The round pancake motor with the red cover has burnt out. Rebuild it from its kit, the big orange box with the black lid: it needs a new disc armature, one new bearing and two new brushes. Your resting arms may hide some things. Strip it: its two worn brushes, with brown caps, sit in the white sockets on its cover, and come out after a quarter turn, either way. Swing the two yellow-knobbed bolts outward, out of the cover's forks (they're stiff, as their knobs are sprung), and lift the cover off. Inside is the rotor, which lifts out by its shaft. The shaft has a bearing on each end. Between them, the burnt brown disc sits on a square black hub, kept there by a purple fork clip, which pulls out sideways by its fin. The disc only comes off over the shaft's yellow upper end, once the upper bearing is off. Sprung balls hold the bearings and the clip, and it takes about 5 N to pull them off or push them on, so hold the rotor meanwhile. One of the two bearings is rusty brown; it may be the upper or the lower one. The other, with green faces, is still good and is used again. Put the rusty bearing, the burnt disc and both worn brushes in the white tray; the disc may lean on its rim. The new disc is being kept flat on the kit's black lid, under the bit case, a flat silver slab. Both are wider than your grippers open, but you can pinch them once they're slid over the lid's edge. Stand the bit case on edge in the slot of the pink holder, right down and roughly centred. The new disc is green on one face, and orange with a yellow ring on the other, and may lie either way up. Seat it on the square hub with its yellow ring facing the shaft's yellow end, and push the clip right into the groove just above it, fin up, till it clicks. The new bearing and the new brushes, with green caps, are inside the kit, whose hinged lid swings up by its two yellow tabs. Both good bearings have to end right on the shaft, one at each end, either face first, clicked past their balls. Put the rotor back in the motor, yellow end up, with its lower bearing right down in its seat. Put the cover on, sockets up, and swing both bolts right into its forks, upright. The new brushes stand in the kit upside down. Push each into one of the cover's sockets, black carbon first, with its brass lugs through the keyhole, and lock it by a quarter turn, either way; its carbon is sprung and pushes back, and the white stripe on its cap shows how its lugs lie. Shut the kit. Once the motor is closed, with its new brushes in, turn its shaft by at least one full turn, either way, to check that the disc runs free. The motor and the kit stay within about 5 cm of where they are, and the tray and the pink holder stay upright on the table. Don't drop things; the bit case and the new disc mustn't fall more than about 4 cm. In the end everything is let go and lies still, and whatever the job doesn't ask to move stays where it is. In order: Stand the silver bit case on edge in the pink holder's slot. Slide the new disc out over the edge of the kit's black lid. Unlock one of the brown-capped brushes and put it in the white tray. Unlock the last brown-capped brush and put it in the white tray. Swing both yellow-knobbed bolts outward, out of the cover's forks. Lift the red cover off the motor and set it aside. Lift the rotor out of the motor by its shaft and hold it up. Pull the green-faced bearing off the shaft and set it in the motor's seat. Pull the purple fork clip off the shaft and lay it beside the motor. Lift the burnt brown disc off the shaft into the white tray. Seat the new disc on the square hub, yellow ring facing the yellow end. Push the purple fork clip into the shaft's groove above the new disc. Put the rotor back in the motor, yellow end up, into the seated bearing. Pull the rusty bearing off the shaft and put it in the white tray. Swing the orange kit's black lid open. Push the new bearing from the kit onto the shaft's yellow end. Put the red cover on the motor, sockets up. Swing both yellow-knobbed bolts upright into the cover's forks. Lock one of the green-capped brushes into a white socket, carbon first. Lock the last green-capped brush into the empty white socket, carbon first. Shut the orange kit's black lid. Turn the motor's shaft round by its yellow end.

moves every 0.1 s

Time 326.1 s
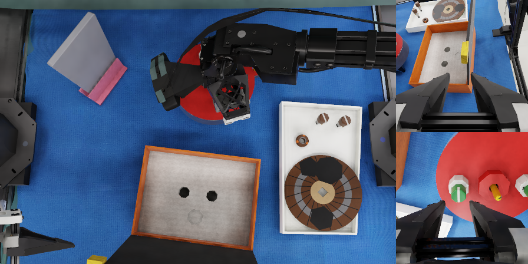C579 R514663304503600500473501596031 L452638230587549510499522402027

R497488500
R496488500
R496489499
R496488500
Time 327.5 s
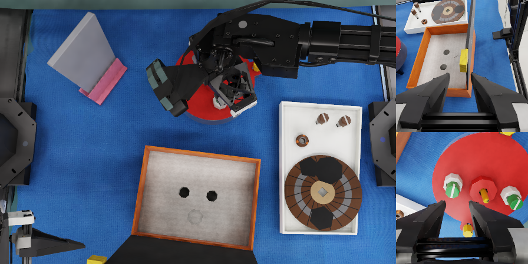C579 R511658307499600501445499584029 L457639230587549510500521402027

R497506516499470498495 L518500505497498500496
R497506517499469498500 L514498515493496499500
R497506516499469498500 L510497524488493498492
R497506515500469498500 L506498532485491498494
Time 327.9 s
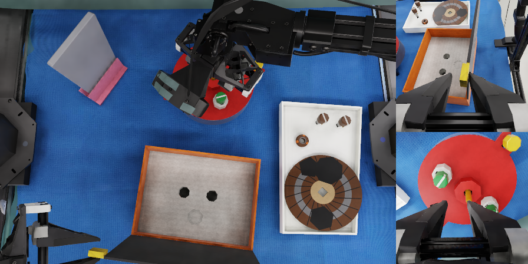C579 R509657312499600501417498555025 L462638234587549510505510401020

R497506515500469498500 L504502536483490498495
R497506515499469498500 L504505536482490498500
R498510511499479498500 L503509536482490498500
R500514507499489498500 L503511536483490498500
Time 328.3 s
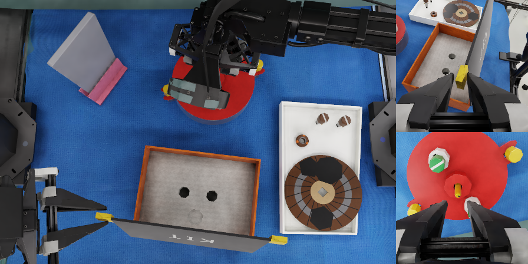C579 R507657316498600501403498525025 L464638246587548510519486403017

R501513503499496498500 L503514534483490498500
R501512502 L503515533482490498500
R503511502 L502518531482490498500
R503511502 L501520529483490499500
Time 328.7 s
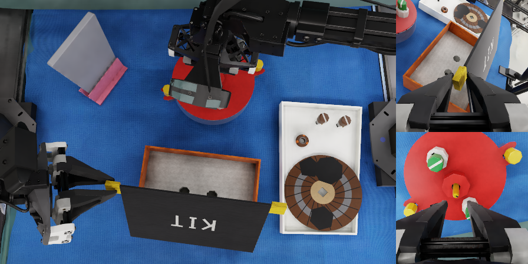C579 R506657317498600502403497523025 L466642257587548509531461413017

R503511502 L501523527483490499500
R503512501 L501524526483490499500
R503509501 L500527524484491500500
R503506500 L500529522484491500500
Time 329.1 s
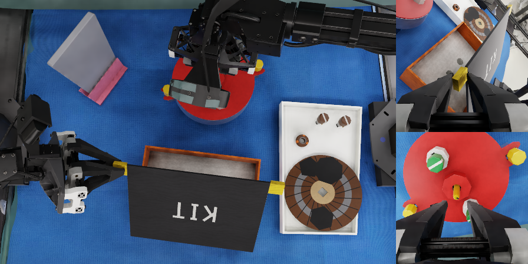C579 R507660317499600501403499523025 L467649266588548509540440431017

R502503500 L500530520485491500500
R501502499 L500530519486491500500
L499529515487492500500
L498528515488493500500
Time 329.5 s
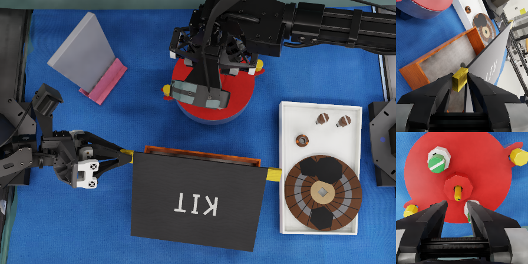C579 R507660317500600501403500523025 L469657272588547509546425452017

L498528512488493501500
L498528511488493501500
L497528510487493500500
L497528510487493500500
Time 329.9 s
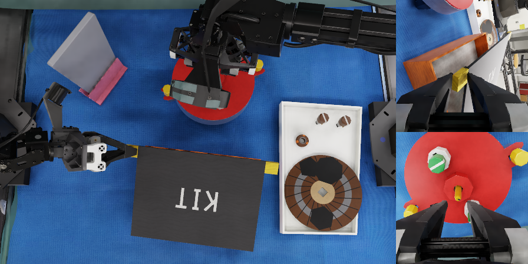C579 R507660317500600501403500523025 L469664276587548509548416474018

L497529508487493499500
L497530507487492499500
L497527505489493499500
L497523504490494500500
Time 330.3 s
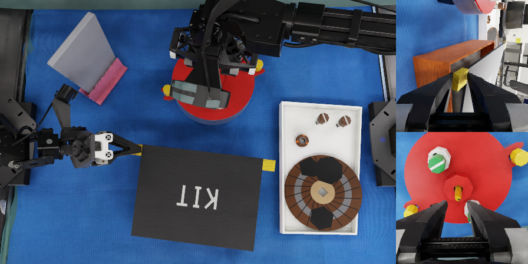C579 R507660317500600501403500523025 L470673278588548509548412496018

L497520503491495500500
L496519503491494499500
L496512503495496499500
L496507503
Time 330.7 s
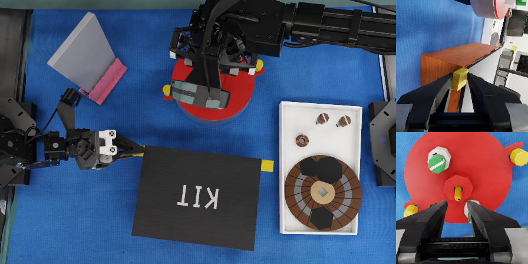C579 R507660317500600501403500523025 L470678278588547509547412508018

L495504503501500501508
L495504503502500501508
L495503503501500501505
L495504503
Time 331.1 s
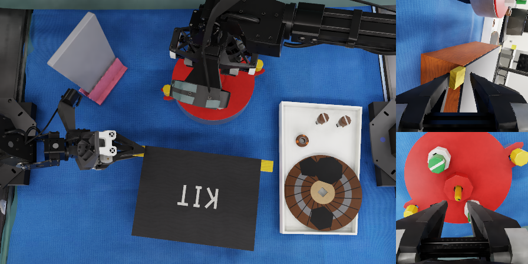C579 R507660317500600501403500523025 L470678278588547508546412507025

L495503504
L496502503
L489501503
L483498503
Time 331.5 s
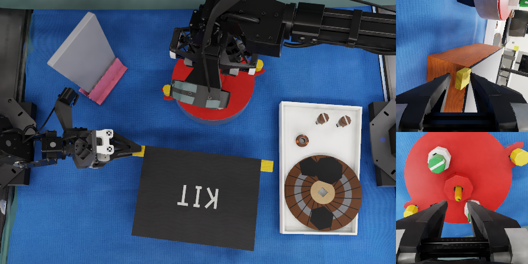C579 R507660317500600501403500523025 L467679279587548509548412507025

L478498503
L476499501
L484500500
L493499499
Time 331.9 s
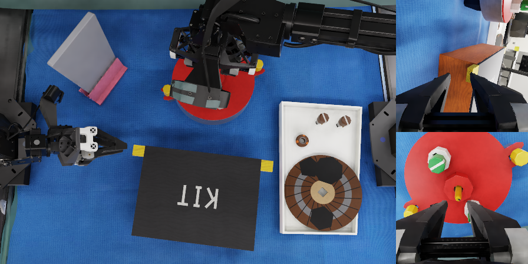C579 R507660317500600501403500523025 L460679280587548509548412507025

L498499499
L499499498
L500499498
L500499498
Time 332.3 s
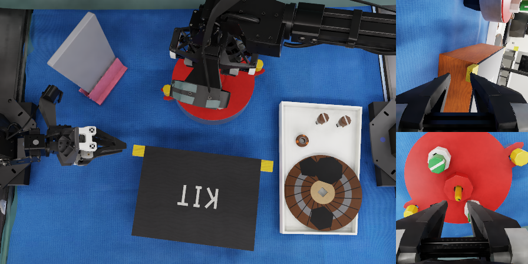C579 R507660317500600501403500523025 L460679280588548509547412507025

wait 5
R500506500500496500500 L499488495
R499511501500494501500 L499478492
R499513501500494501500 L499477491
R500515502500494500500 L500480492
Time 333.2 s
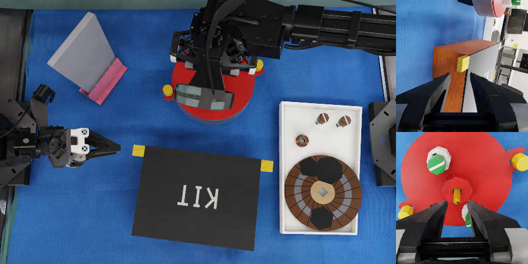C579 R507663317499600501401499516025 L458673278587548509548412506025

R501517501500494500500 L503481494
R501516502500494500500 L503482493
R501513501500496499500 L504485494
R501509501 L504487494
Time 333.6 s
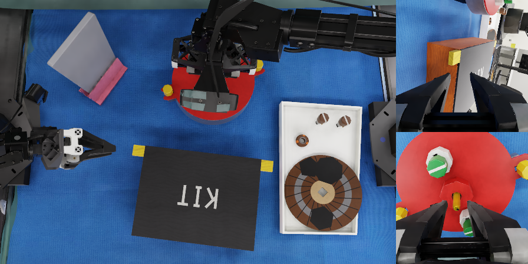C579 R506666317498600501400498509025 L457669277587548509548413507025

R500505500 L504488495
R500503501 L503488495
R501504501 L503488494
R500502500 L503488494
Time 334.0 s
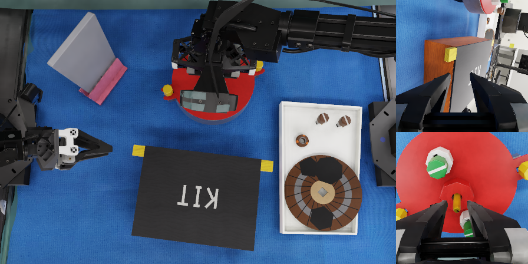C579 R507667317499600501400499509025 L456666276587548509548413507025

L504490495
L505492496
L506494496
L506495496
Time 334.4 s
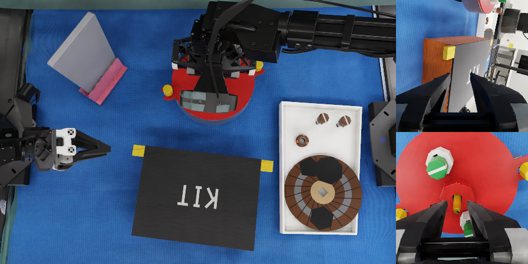C579 R507668317499600501400499509025 L456665276587549509548413508025

L507494496
L507495496
L504497498
L503498499
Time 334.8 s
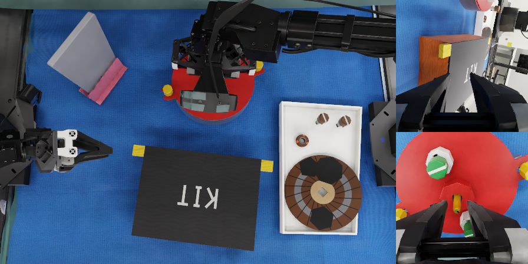C579 R507668317499600501400499509025 L457664275587548509547412507025

hold
hold
hold
hold
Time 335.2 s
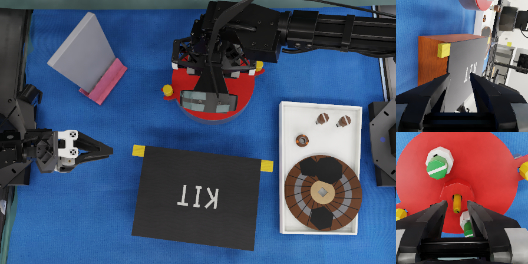C579 R507668317499600501400499509025 L458664275587548509547412507025

R500500500500500500474
R500500500500500500474
R500501500500500500488
R500500500500500500491
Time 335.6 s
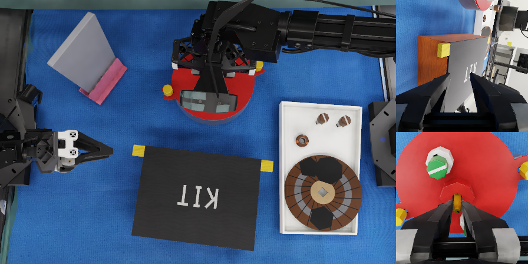C579 R507668317499600501400499509009 L458664275587548509547412507025

R500500500500500500491
R500500500500500500491
R500500500500522500491
R500500500500545501491
R500500500500557501491
R501501500500560500491
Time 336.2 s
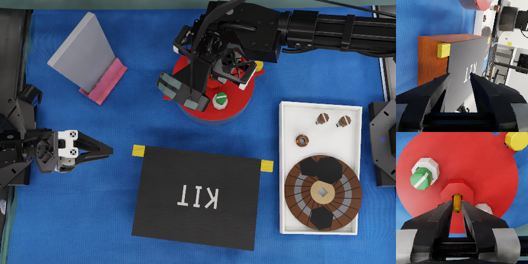C579 R508668317499600501420499560009 L458664275587548509547412507025

R500500499500560500491
R500500499500560500491
R500500499500559500491
R500500499500559500491
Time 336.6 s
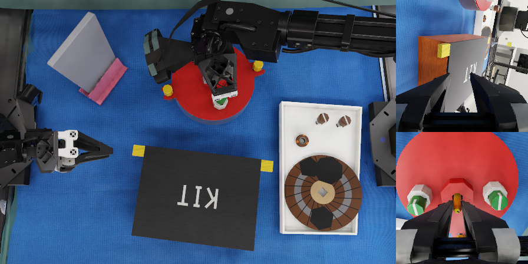C579 R509668316500600502486499599009 L458664275587548509547412507025

R499500499500560501491
R499500499500560501491
R500501499499560500491
R499500498499560500491
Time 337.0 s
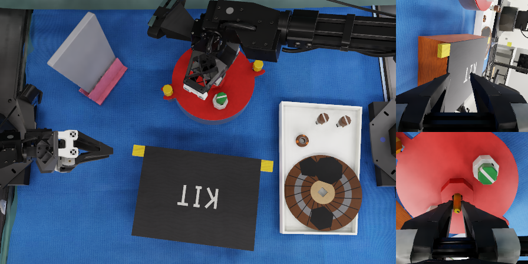C579 R509668314501600501560499580009 L458664275587548509547412507025

R499500499500559500491
R499500499500560500491
R499501498500559500491
R499500499500559500491
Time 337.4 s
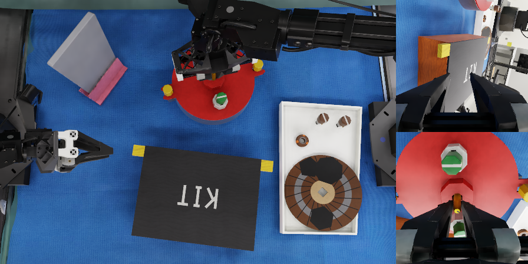C579 R508668313501600500599500514009 L458664275587548509547412507025

R499500500500559500491
R499500499501560500491
R499500499500560500491
R499500500500559500491
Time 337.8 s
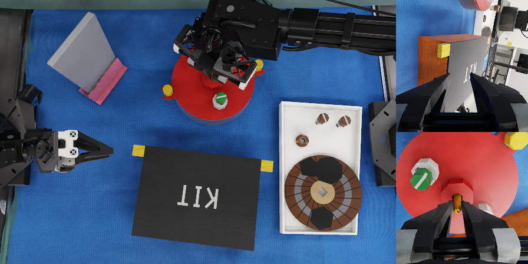C579 R506668313500600499579499439009 L458664275587548509547412507025

R499500500501536500491
R499500499501514500491
R499500499501503500514
R500500500501501500513
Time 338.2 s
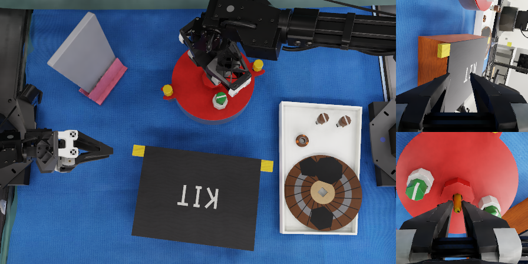C579 R505668313500600498564499423015 L458664275587548509547412507025

R500500500501501500511
hold
hold
hold
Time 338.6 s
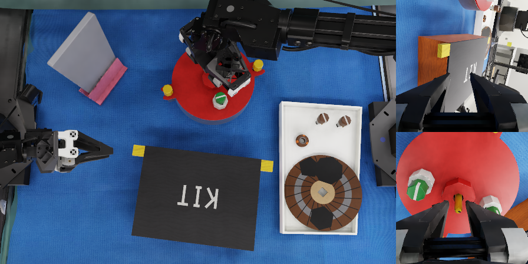C579 R505668314500600499564500423021 L458664275587548509547412507025

hold
R500500499500477500500
R501500499500454500500
R501500499500442500500
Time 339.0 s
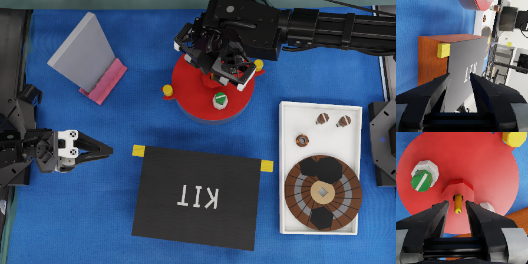C579 R506668313500600499587500451021 L458664275587548509547412507025

R501501499500441500500
R501500499500441500500
R501501499500440500500
R501501499500440500500
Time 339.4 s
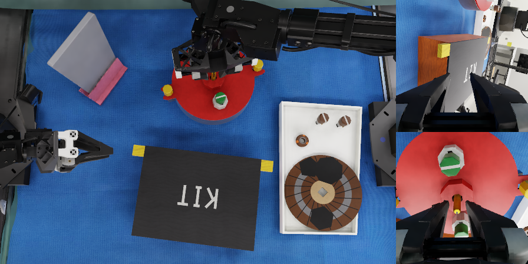C579 R508668313500600500596500527021 L458664275587548509547412507025

R500500499500440500500
R500500500500441500500
R500500500500440500500
R500500500500440500500
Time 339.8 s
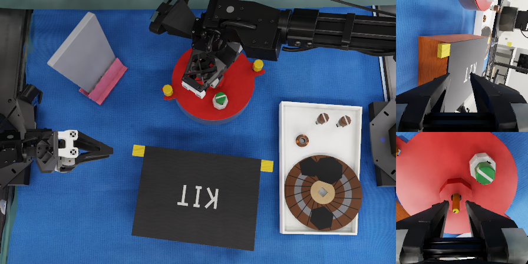C579 R509668315501600500549499587021 L458664275587548509547412507025

R499500500500441500500
R499500500500441500500
R498500500500440501500
R498499499500440501500
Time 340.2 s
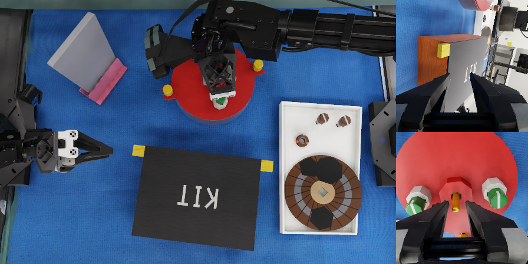C579 R509668317501600501473499596021 L458664275587548509547412507025

R498500499500440500500
R498499499499440500500
R498499499499440500500
R498500498499441500500
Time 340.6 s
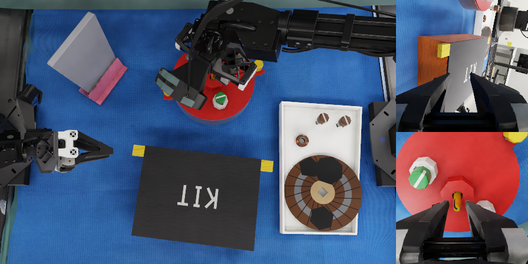C579 R508668318500600502413499549021 L458664275587548509547412507025

R498499499499441501500
R498500499499464501500
R498499498499486501500
R499499498499497500500
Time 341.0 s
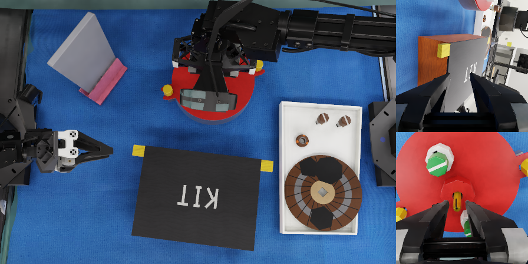C579 R507668318499600502401499510021 L458664275587548509547412507025

hold
R499499498
R499499498
R499499498
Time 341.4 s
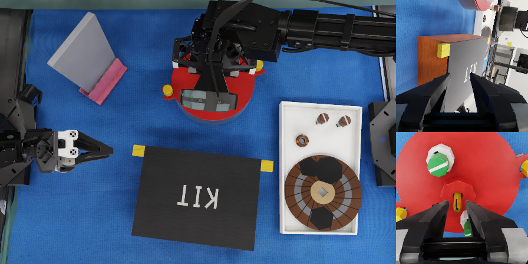C579 R507668318500600501400499510021 L458664275587548509547412507025

R499499498
hold
hold
hold
R499499500500500501478
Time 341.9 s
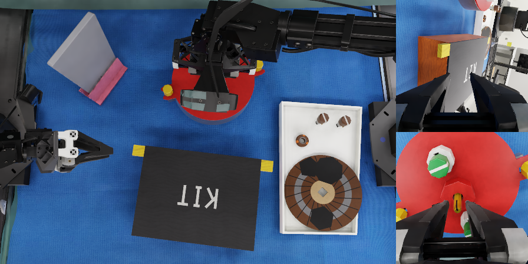C579 R507668318500600501400499509016 L458664275587548509547412507025

R499500500500500501478
R499499500500500501490
R500500500500500500491
R500499500500500500491
R500500500500500500491
R500499501500523501491
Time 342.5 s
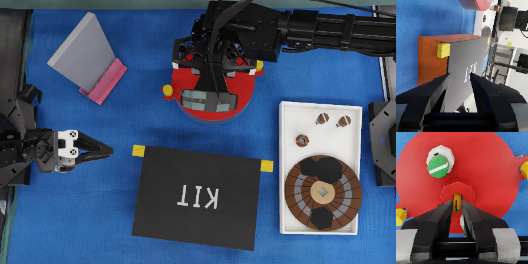C579 R507668318499600501401499513009 L458664275587548509547412507025

R500499500500545500491
R500499500500557500491
R500500500500560500491
R500499500500560500491
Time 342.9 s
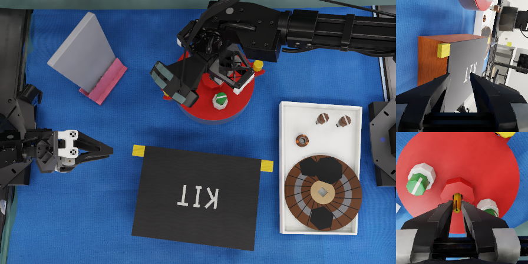C579 R509668317500600501433499575009 L458664275587548509547412507025

R500500500500560500491
R500500500500560500491
R500499500500560500491
R500500500500560500491
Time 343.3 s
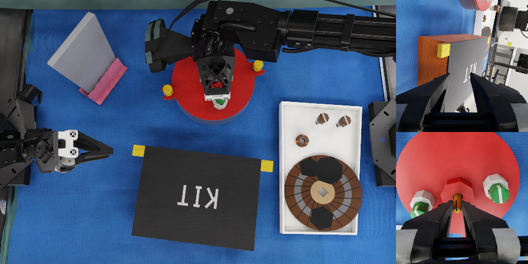C579 R509668315501600501506499600009 L458664275587548509547412507025

R499500501500560500491
R500500501500560500491
R499500501500560500491
R499500501500560500491
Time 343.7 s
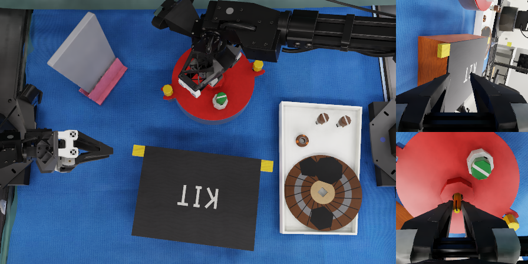C579 R509668313501600500574499567009 L458664275587548509547412507025

R500500501500560500491
R500500502501560500491
R500500502500560500491
R500499503500561500491
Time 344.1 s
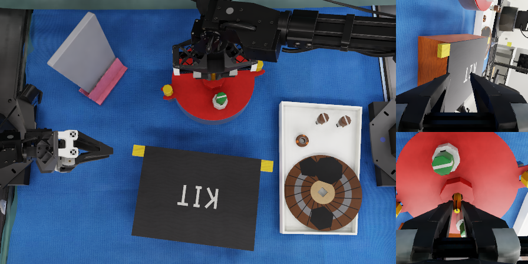C579 R507668312500600499600500495009 L458664275587548509547412507025

R500499502500560500491
R500499502500560500491
R500499503500560500491
R501500502501538499491
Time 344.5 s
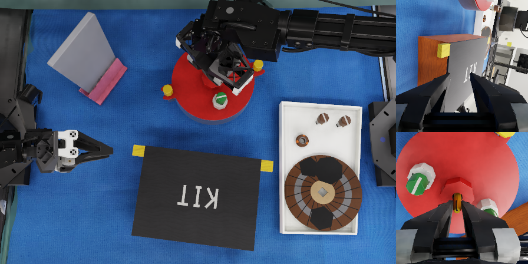C579 R505668313500600499570500429009 L458664275587548509547412507025

R501500502501516499491
R501500501500504499514
R501500501500501500513
R501499502501501500511
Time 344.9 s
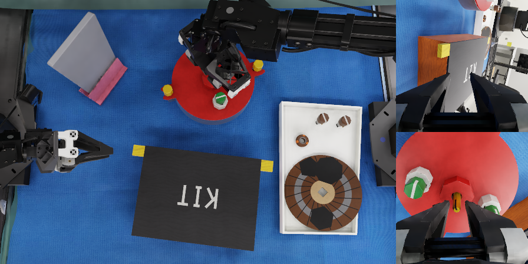C579 R505668313499600498564499423020 L458664275587548509547412507025

hold
R502500502
hold
hold
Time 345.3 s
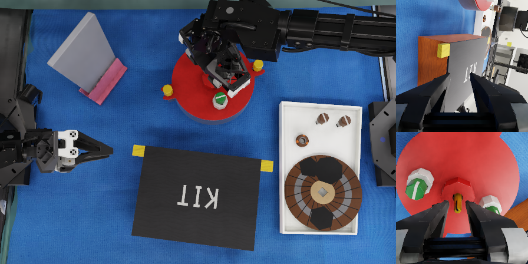C579 R505668313500600499564500423021 L458664275587548509547412507025

R500482501
R499463501501500501500
R499455501
R500456500500500501500
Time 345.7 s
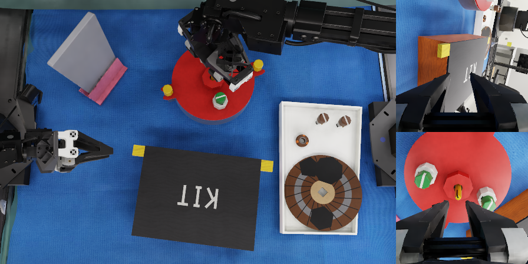C579 R505658314500600500564499423021 L458664275587548509547412507025

R500472499
R499485499
R498493500
R498494501
